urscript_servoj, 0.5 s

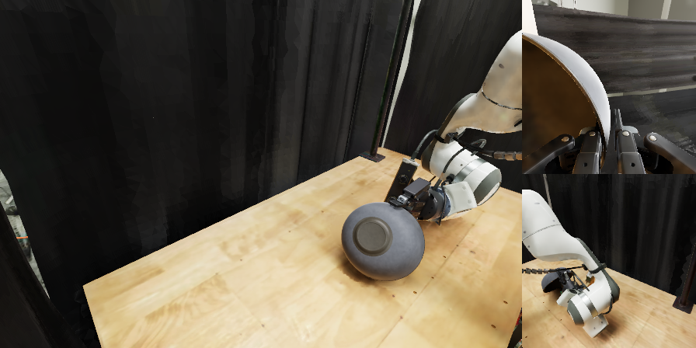R joints -1 58 -27 -110 88 49 102, 479 59 148, 7 96 28, -1 -28 96, 13. Camera 262 568 481, 71 -52 -48, -58 -82 2
servoj([-0.0215, 1.0191, -0.4646, -1.9227, 1.5285, 0.8627, 1.7870])
rq_move(218)

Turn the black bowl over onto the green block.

servoj([-0.0214, 1.0304, -0.4639, -1.9142, 1.5367, 0.8696, 1.7804])
rq_move(219)
